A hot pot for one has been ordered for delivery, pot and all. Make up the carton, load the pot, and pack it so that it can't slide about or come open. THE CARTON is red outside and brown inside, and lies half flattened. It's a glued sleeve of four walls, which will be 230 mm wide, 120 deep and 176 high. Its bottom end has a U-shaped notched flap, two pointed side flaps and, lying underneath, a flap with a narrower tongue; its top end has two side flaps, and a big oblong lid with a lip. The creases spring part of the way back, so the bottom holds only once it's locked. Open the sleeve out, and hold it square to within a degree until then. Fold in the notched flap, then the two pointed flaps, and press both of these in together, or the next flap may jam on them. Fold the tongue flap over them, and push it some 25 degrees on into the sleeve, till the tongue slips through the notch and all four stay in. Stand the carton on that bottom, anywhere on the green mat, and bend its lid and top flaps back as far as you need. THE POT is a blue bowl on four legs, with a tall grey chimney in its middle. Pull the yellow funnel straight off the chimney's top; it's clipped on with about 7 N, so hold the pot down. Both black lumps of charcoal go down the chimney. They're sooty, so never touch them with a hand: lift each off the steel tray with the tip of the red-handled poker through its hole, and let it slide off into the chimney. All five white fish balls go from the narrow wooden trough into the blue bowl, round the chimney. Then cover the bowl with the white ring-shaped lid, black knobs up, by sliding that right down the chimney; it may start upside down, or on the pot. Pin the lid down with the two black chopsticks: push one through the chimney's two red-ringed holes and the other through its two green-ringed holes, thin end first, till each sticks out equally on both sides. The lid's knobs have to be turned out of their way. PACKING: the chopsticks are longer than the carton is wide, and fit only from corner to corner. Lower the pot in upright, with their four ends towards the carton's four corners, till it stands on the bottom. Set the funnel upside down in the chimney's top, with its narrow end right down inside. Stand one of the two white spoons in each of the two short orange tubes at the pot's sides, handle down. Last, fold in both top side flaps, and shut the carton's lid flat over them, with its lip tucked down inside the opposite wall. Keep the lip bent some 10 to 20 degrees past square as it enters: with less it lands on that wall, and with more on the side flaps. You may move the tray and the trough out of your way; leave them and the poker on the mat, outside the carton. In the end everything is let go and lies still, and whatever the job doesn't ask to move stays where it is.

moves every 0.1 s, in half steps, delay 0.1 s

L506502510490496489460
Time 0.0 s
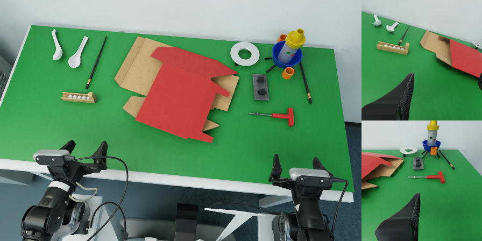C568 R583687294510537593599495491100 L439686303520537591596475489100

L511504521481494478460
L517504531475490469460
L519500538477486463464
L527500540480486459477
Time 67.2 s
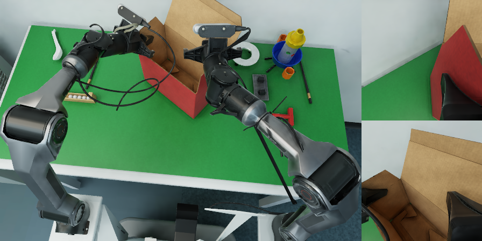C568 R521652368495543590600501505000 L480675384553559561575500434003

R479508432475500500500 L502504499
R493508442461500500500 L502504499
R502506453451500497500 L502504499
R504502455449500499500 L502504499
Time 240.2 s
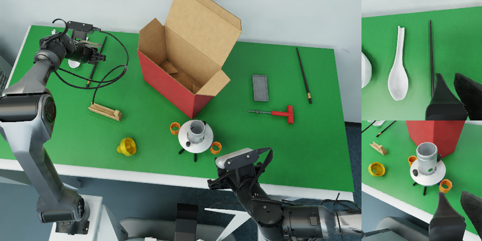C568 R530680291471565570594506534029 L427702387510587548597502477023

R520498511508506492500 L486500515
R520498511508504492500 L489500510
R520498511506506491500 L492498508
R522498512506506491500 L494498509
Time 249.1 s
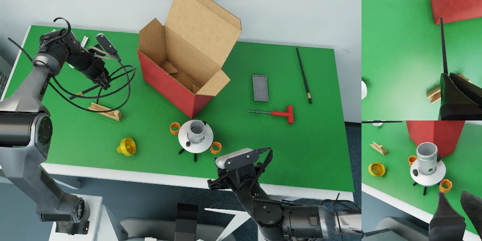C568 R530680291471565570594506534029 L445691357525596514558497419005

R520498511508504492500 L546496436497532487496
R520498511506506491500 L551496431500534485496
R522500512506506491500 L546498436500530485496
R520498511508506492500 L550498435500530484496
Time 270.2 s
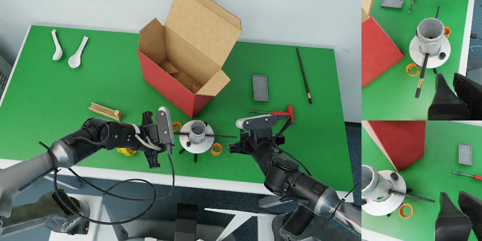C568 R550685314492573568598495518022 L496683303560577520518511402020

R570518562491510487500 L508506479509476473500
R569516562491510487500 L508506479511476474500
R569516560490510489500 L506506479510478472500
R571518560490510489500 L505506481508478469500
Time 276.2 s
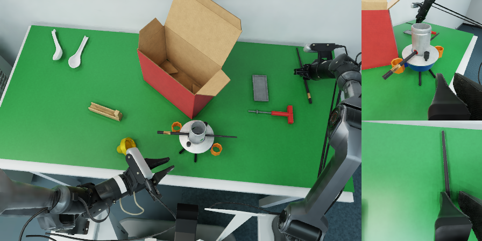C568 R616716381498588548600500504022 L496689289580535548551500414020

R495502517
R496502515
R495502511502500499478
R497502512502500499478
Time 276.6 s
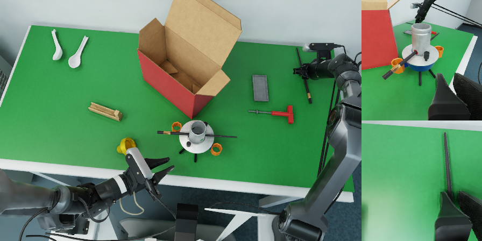C568 R616717382497587549600501505015 L496689289580535548551500414020

R497502510502500499492
R497502510502500499495
R497502510502500499495
R497502510502500499495
R497476510
R497452510
R498430508
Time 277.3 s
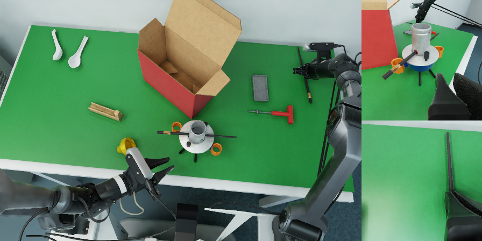C568 R616716382497587549600501505005 L496689289580535548551500414020

R498416506
R498438506
R497466503
R497488503
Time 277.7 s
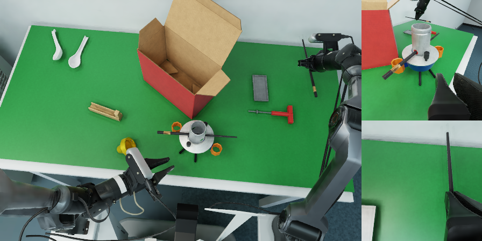C568 R616706383497587550600501505005 L496689289580535548551500414020

R497496503
R497496503
R497494505
R499494504
R499494504
R498494506
R497494505
R497494505
R498494506
R498494506
R498494506
R497494505
R498494506
R498494506
R498494506
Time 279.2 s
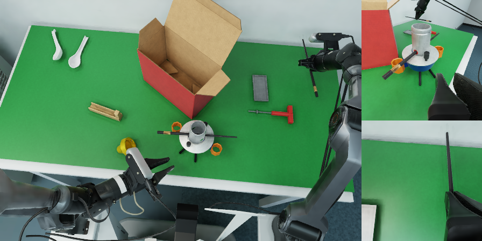C568 R616705383497587549600501505005 L496689289580535548551500414020

R497496505
R497496503
R497496503
R497496503
R497496503
R497496503
R499496504
R499496504
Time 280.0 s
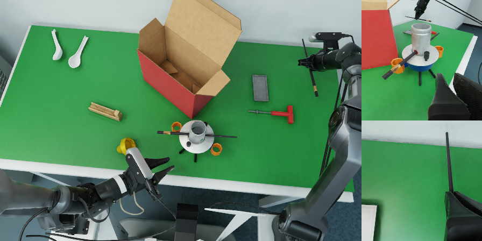C568 R616705383497587549600501505005 L496689289580535548551500414020

R501496502
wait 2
R480490480499498498495
R461482459495498497495
R447478442491498494495
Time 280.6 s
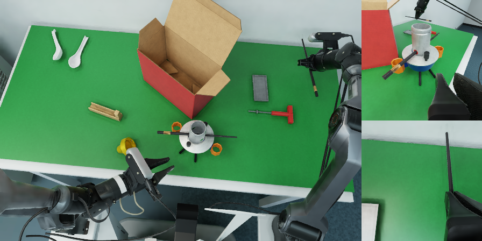C568 R614704381497587549600500505005 L496689289580535548551500414020

R461488461493498494495
R462490457493498494495
R458490449493498494495
R450486437491498494495
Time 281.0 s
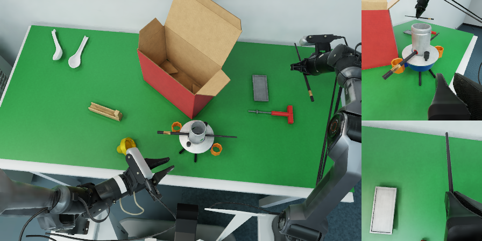C568 R606700374499589545600497508005 L496689289580535548551500414020

R466490458495498497495
R464490457495498497495
R458492448493498496495
R451490435491498494495
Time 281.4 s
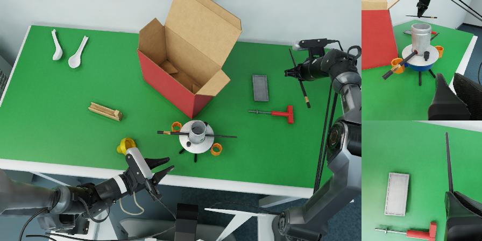C568 R599696366501591542599495509005 L496689289580535548551500414020

R463494453495498497495
R461494450495498497495
R458494441495496497495
R452492431493496494495
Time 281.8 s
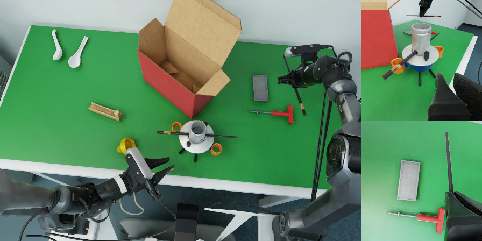C568 R592693358503591541599492511005 L496689289580535548551500414020

R463496451495498497495
R464496449495498497495
R458496441495496497495
R451496427495494497495
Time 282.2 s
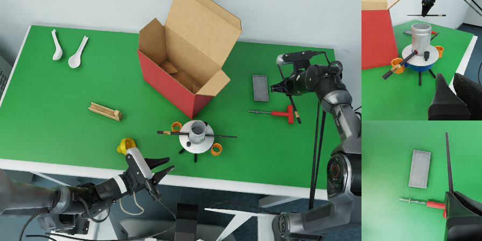C568 R585690350504592540599490514005 L496689289580535548551500414020

R464500447495496497495
R467500446497496497495
R462498440497494497495
R453496428497494497495
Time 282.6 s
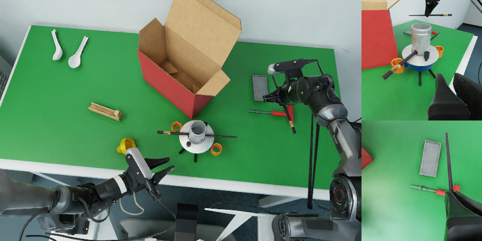C568 R578688341504592540598488517005 L496689289580535548551500414020

R466500448497496497495
R467502446499496498495
R463502438499492498495
R455500428499490498495
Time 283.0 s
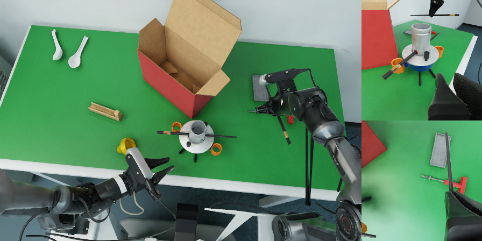C568 R571686332504591541597487520005 L496689289580535548551500414020

R469502446498494499495
R471504445498494499495
R465504437500492500495
R455504426500488500495
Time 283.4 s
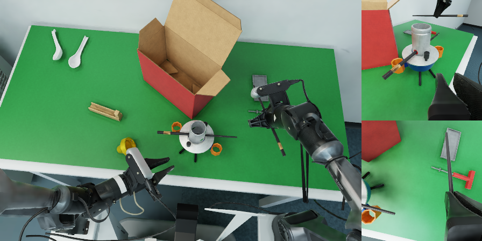C568 R564684323501590543596487525005 L496689289580535548551500414020

R471506447500492500495
R473506445499492502495
R467506437499488502495
R458508425501484502495
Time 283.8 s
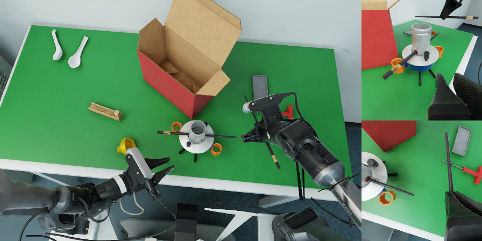C568 R557682313497589545594488531005 L496689289580535548551500414020

R473508445499490502495
R475512446499490502495
R470512440499486504495
R461514428500482506495
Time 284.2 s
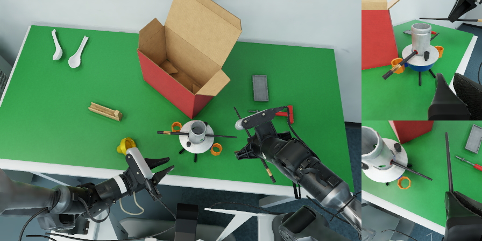C568 R550682304490588546592490539005 L496689289580535548551500414020

R475514448499488504495
R477520446499488504495
R476526444497486503495
R472528441497484503495
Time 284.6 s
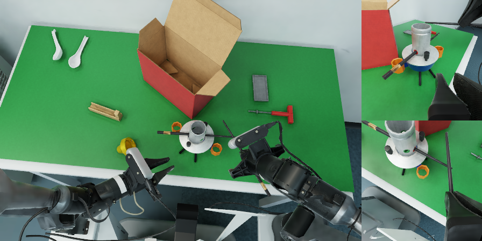C568 R545682295482587546589494546005 L496689289580535548551500414020

R476526448497486503495
R480526466498488501495
R483528477498492501495
R483528487498492501495
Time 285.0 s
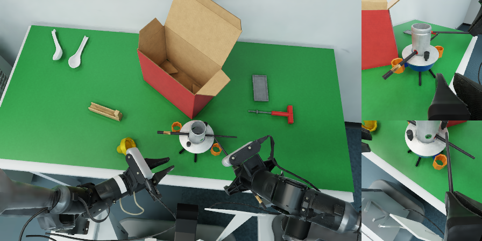C568 R540686286475587543584498554005 L496689289580535548551500414020

R482526489498492499495
R484524492498494499495
R487522493
R489524493499496498495
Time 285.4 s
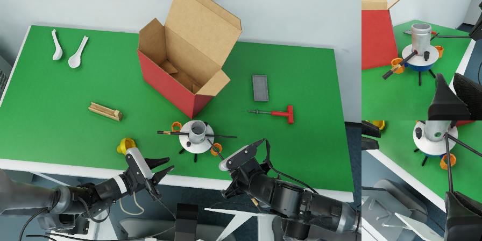C568 R537687284470586542582501557005 L496689289580535548551500414020

R493522496
R494518500
R495516505
R497514505
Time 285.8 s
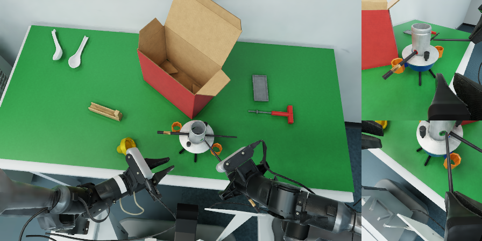C568 R535688284470586541582501558005 L496689289580535548551500414020

R499512502
R501510502
R501510502
R501510502
R501510502
R501510502
R501510502
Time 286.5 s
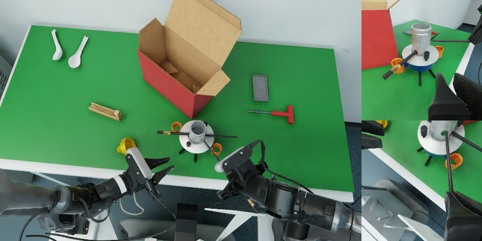C568 R535689284470586541582501558005 L496689289580535548551500414020

R501508502
R502506501
R502506501
R502504501
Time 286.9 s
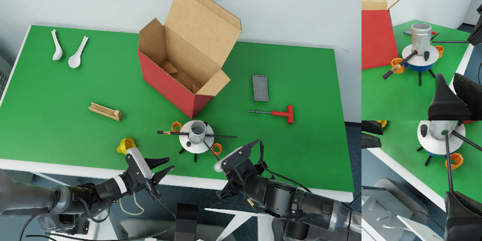C568 R534690284470586541581501558005 L496689289580535548551500414020

R502504501
R504504499
R504504499
R504504499
R504504499
R502504499
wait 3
R500504500
R499506502498498499495
R499508504
R497508503
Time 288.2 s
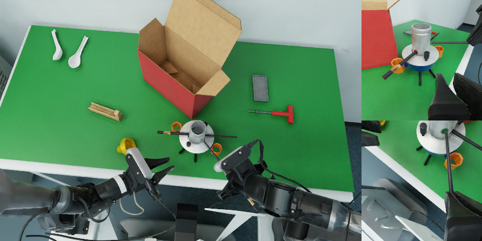C568 R535690284471586541581500559005 L496689289580535548551500414020

R496506499
R497504497
hold
hold
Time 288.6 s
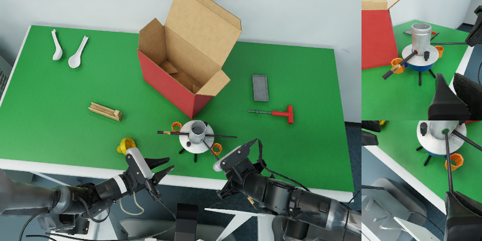C568 R535691285471586541580499559005 L496689289580535548551500414020

hold
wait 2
R498502499
R496502499
R496500501499502502495
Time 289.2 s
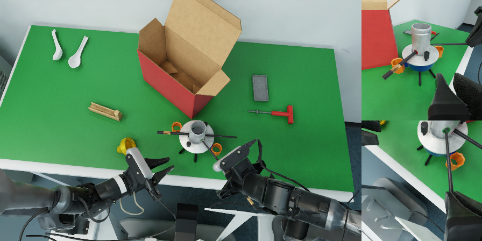C568 R534691285470587540581500559005 L496689289580535548551500414020

R495500505
R491498510
R488498513
R488496515
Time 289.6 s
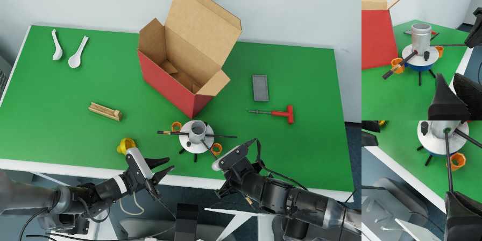C568 R534692285471587540581500559005 L496689289580535548551500414020

R489492511
R487488511
R487488509
R488486507
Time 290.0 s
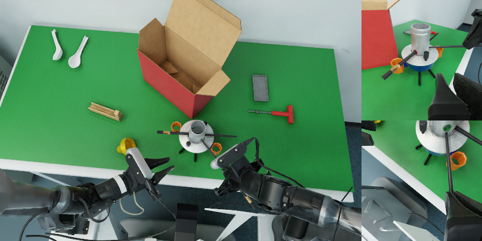C568 R534693286472588539581500558005 L496689289580535548551500414020

R488486507
R488486507
R488486507
R488486507
R488486507
R490488506
R493490504
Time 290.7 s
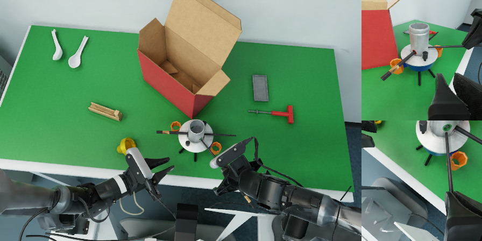C568 R533693286472588539581500558005 L496689289580535548551500414020

R497496503
R497496503
R497496503
hold
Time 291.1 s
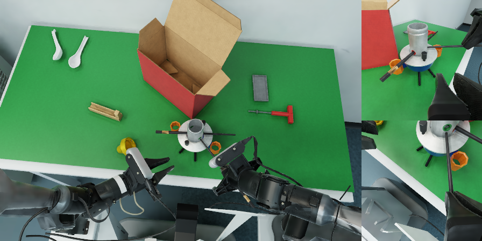C568 R533693286472588539581500558005 L496689289580535548551500414020

hold
hold
hold
hold
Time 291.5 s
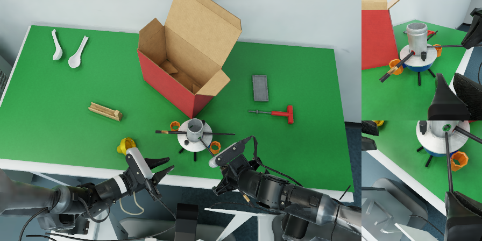C568 R532692287472587539581500558005 L496689289580535548551500414020

hold
hold
hold
hold
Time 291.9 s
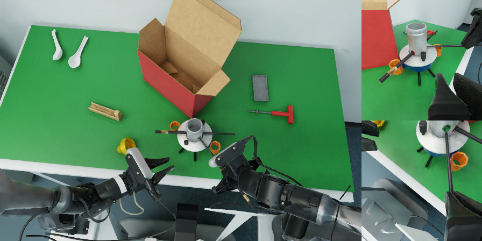C568 R532692287471587539581500558005 L496689289580535548551500414020

hold
hold
hold
hold
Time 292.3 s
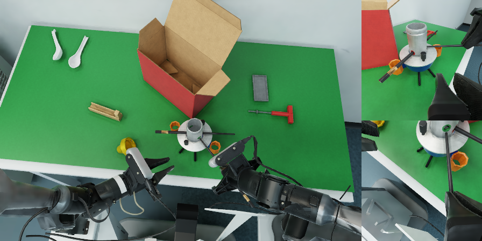C568 R532692287471587539581500558005 L496689289580535548551500414020

hold
hold
hold
hold
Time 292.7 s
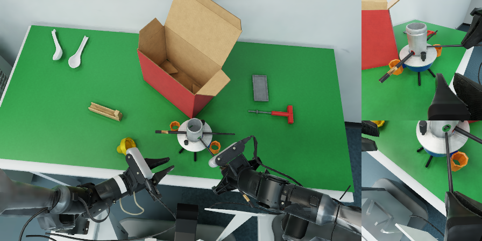C568 R532692287471587539581500558005 L496689289580535548551500414020

hold
hold
hold
R503500497
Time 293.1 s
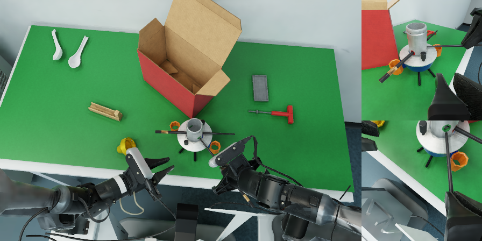C568 R532692287471587539581500558005 L496689289580535548551500414020

R506500493
R506500491
R509502488
R512504487
R516506486
R518506486
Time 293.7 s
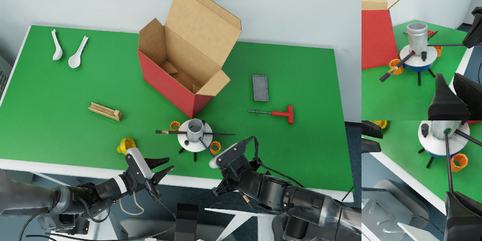C568 R532691286470587540581502558005 L496689289580535548551500414020

R519506484
R516508488
R515510490
R515510491
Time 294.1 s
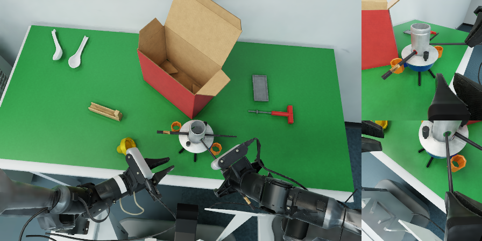C568 R533690285469586540581502558005 L496689289580535548551500414020

R515510491497500495495
R515512491497500495495
R515512491498500493495
R515512491498500493495
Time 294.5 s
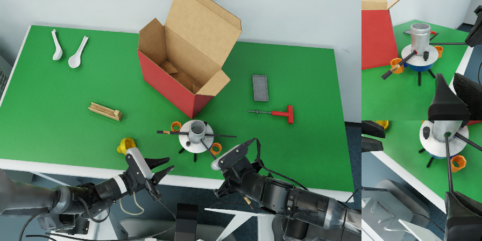C568 R532690285469586540581502559005 L496689289580535548551500414020

R515512491497500495495
R515512491497502495495
R515512491498500493495
R515512491497502495495
R515512491497500495495
R515512491497502495495
R514512493498502493495
R515514491497502495495
R517514492498500493495
R516514494498500493495
R516514494498500493495
R515512491498500493495
R515512491497500495495
R515512491497502495495
R515512491498502493495
R515514491495502495495
R516514494498502493495
R516514494498500493495
R519514492496502493495
R520514493496502491495
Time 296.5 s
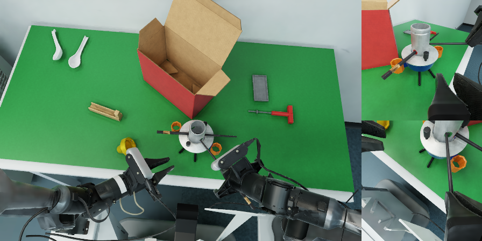C568 R532690285469586540581502559005 L496689289580535548551500414020

R522516494497502489495
R526516495495502488495
R522516494494502490495
R520514493496502491495
